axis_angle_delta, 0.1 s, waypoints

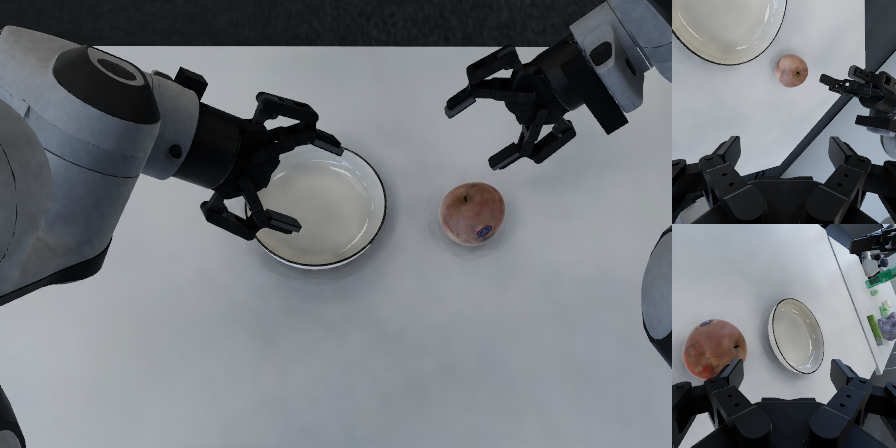R 644 -112 139, -33 75 -58, 28 66 69, 85. L 513 62 220, 7 -80 -60, 65 -42 63, 85. Camera 81 3 962, 47 4 -88, 9 -100 0

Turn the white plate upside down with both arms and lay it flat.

right position: 0.9 1.4 -0.1; rotation: 0.30 -0.61 0.74 8.8; gripper: 8.5
left position: -0.1 -0.1 0.1; rotation: -0.06 0.80 0.60 19.3; gripper: 8.5
